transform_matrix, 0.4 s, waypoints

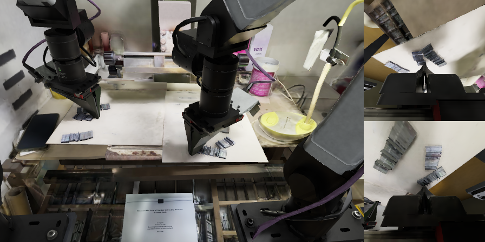R 168 -83 19, 3 -1 -100, -88 -48 -2, 0. L 307 155 17, 6 2 -100, 90 -44 4, 0. Camera -162 -10 347, 79 -10 -61, -9 -100 4
right matrix: 0.482 -0.876 0.034 0.168 -0.876 -0.482 -0.013 -0.083 0.027 -0.023 -0.999 0.019; gripper: 0.000
left matrix: 0.434 0.899 0.057 0.307 0.900 -0.435 0.018 0.155 0.041 0.044 -0.998 0.017; gripper: 0.000

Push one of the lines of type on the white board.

right matrix: 0.473 -0.879 0.067 0.184 -0.881 -0.474 0.008 -0.073 0.025 -0.062 -0.998 0.017
left matrix: 0.432 0.900 0.056 0.307 0.901 -0.434 0.018 0.155 0.040 0.042 -0.998 0.017
